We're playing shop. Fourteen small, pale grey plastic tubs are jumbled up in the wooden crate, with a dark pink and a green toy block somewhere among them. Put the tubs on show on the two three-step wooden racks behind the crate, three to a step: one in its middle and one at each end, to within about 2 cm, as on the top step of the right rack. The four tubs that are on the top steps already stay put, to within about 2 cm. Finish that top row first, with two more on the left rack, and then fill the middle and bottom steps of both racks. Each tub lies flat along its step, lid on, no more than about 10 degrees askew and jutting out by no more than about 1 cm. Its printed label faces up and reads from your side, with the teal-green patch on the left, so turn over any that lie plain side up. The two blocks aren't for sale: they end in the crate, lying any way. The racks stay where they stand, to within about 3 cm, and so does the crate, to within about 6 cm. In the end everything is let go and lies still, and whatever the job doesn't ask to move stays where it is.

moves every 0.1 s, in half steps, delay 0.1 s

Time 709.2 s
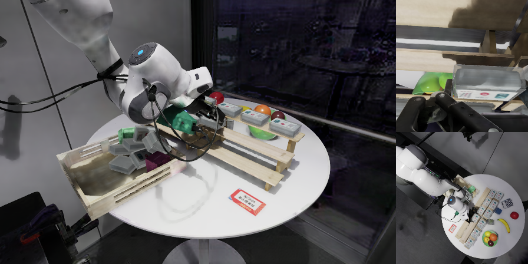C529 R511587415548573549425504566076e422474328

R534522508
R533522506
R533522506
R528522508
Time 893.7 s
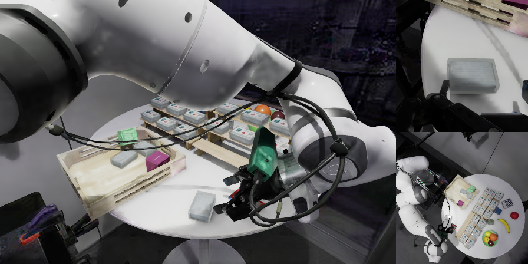C529 R508604346425559529533496594083e455512306

R495492476489492497500
R498490476490492496500
R498490476490492496500
R497490477490492496500
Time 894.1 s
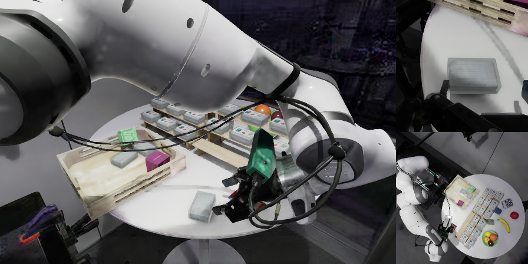C529 R507605346424558529533496594083e455513307

R497488480491494497500
R496486487493496499500
R496486493
R494488497
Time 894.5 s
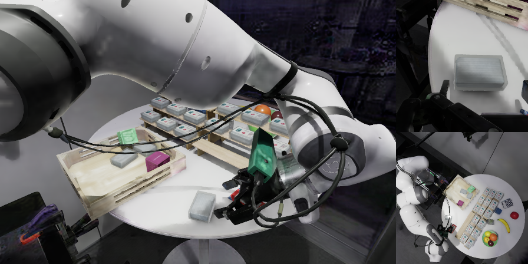C529 R508604344424561525530499595083e455512307

R493494499
R493500499
R493504499
R493504499
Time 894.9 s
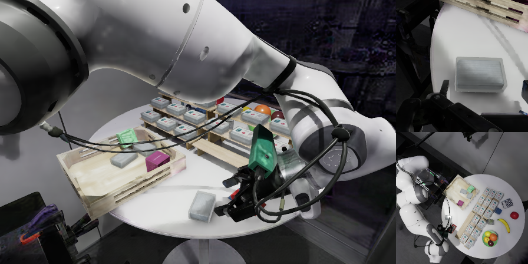C529 R508603343424561523529500596083e455511308

R494502500
hold
hold
hold
